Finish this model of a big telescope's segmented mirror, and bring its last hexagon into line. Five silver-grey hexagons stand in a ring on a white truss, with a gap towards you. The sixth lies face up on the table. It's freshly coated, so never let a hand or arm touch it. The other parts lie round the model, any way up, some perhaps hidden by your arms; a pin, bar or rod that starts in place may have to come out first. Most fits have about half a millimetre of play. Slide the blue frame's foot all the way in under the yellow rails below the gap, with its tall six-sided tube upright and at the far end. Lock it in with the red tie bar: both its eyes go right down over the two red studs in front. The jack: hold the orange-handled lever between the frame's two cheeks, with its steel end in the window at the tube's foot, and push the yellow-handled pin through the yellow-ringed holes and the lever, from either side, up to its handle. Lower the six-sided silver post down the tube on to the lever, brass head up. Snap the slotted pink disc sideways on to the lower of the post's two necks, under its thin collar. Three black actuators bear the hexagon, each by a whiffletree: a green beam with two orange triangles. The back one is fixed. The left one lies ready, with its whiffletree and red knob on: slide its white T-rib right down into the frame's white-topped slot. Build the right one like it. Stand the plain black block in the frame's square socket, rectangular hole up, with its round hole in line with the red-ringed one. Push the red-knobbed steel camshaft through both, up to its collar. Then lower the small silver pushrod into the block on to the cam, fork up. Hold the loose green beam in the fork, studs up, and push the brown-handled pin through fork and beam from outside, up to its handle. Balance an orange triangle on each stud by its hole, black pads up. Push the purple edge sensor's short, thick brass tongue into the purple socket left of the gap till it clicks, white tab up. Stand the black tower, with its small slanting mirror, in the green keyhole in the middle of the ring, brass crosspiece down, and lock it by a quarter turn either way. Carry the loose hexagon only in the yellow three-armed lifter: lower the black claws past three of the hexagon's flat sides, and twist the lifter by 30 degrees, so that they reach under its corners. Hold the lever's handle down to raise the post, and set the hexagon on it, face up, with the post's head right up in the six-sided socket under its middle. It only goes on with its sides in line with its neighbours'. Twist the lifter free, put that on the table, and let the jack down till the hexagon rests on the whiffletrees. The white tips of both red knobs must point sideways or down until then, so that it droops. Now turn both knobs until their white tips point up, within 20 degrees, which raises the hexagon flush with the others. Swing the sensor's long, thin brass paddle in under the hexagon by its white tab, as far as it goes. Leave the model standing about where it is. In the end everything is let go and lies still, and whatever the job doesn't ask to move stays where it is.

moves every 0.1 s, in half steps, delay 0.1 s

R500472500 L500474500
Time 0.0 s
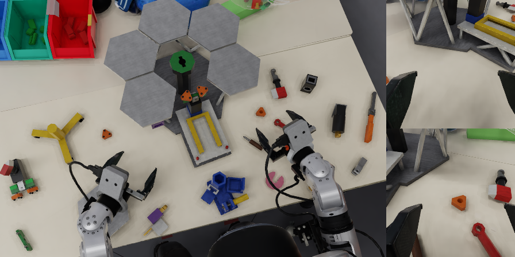C572 R550721325452535580586499552082e578707244 L473717297543533584590495456082e461703216

R500444500 L500448500
R505414495 L499420498
R511404490500498500500 L497408497
R531406473500492502463 L470412480500496498464
R552410457499484506463 L444420466502492499464
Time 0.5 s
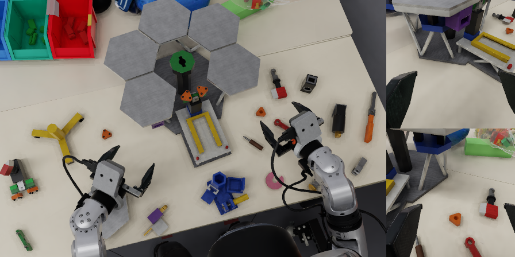C572 R553702323449533579584498555059e583702248 L470700296542533585590496457059e455699217

R562410449498480508477 L426424457504490499478
R564406448500480508495 L423424454504490499500
R564404448502480509500 L418422455505488497500
R566404448502482511500 L418422455505488497500
R568404449502482511500 L416422455505488495500
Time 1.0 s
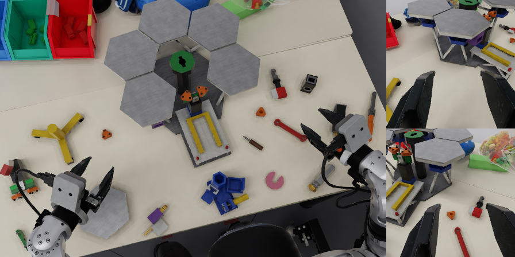C572 R565683314437531571575501566045e593693247 L455685288536531588593498463046e450691214

R570402449502482511500 L417422453505488497500
R547432468502488509500 L433438463505490497500
R524462487504496507500 L451454474505492497500
R507488498 L465470483505494497500
R506494499 L470476487502494499500
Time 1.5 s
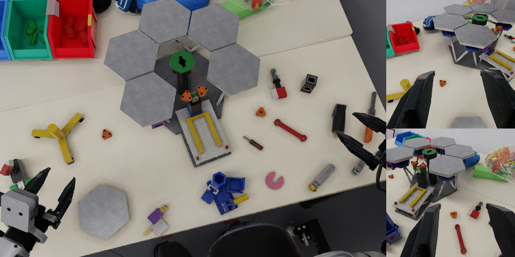C572 R572671308430527566569503572045e599684244 L443673281533527591594497467046e446682211

R506496499 L476480488
R506498499 L480482489
R504500501 L482484491502496500500
L482484491
L482486491
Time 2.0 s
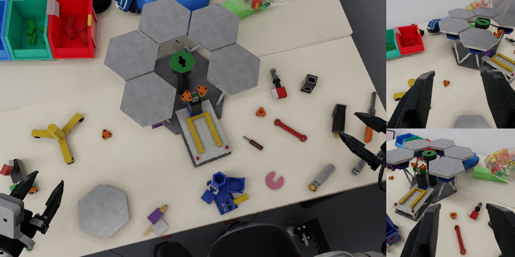C572 R573671308430527566569503572045e599684244 L440671279532526591595497468046e446680211

L483486492
L487490495
L490494498
L494496499
L494496499
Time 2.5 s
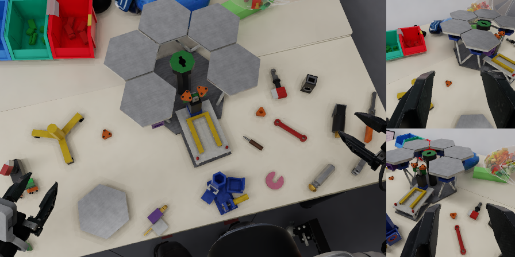C572 R573671308430527566569503572045e599684244 L439669278531526591595497469046e445679211

L494496499
L494496499
L496498499
hold
hold
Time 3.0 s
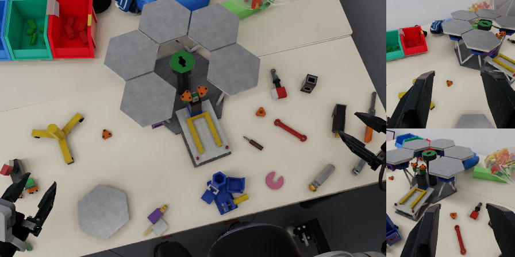C572 R573671308430527566569503572045e598685244 L438669278531526592595497469046e445679211

hold
R484516488497502489500
R471534474494506476500
R455548464493504469500
R449554463495500470500
R458546469496500474500
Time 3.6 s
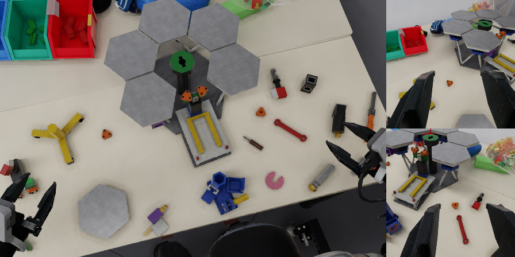C572 R567678302436539566570495571045e598686242 L438669278530526592595497469046e445679211

R456548471499496479500e498510483
R452552470498494483500e495514478
R447552471499490487500
R443548472502488492500
R443554474503488497500
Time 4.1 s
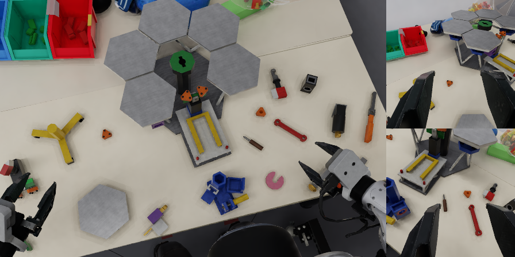C572 R557691295441552562565485574045e599681237 L438669278530526592595497469046e445679211

R437542472506484501500
R424522482515482516500
R423516487519486523500
R435522488516490520500
R441536481507492520500
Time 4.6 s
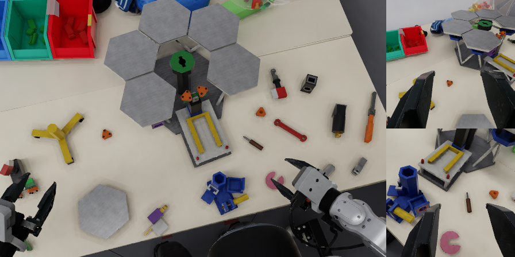C572 R544700292432546557558485580045e603665231 L438669278530526592595497469046e445679211

R442546478501494521500
R446554475497496520500
R454558470491498518500
R460554472489498518500
R465546473490496514500e484564496
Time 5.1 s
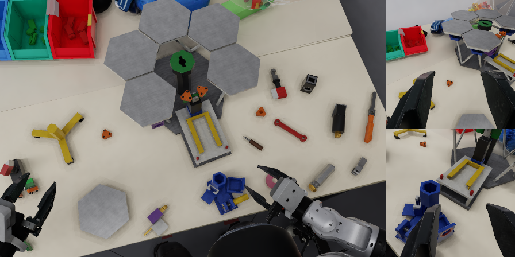C572 R531708289424533556558493581045e602675239 L438669278530526592595497469046e445679211

R468534478494496509500e485546501
R478520482496496507500
R481512487498498508500
R482510489498498508500
R480506491500498508500
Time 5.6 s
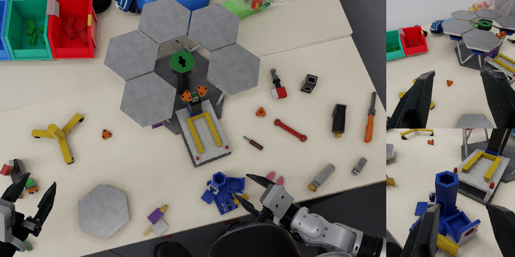C572 R527715287422531555557499582045e599684239 L438669278530526592595497469046e445679211

R480506489500498508500
R480506489500498508500
R480506491500498508500
R483504492501498506500
R487498493501496504500
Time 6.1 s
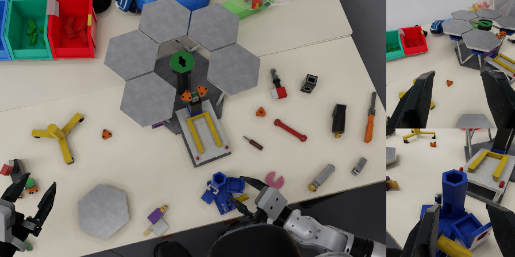C572 R524717286421528555558503582045e597689238 L438669278530526592595497469046e445679211

R490494491
R491492494
R491492494
R493492494
R493492494
R493494494
R495494495
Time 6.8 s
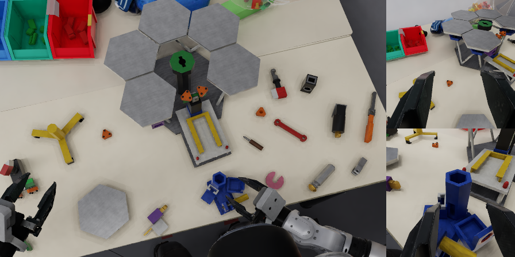C572 R523717285420527554556503582045e596690238 L438669278530526592595497469046e445679211

R497496497
hold
hold
hold
R487506509500502502500
R477510517
